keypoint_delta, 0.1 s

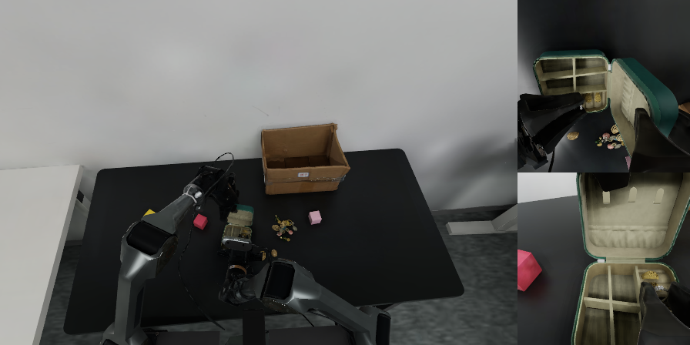R -45 1011 398, 9 44 89, 99 5 -12, 18. L -74 933 480, 23 97 10, 15 -14 98, 21. Camera 1050, 1 83 55, 100 -1 0

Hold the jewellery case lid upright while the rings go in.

R502501502504500500495500501 L500500500500501496501499504
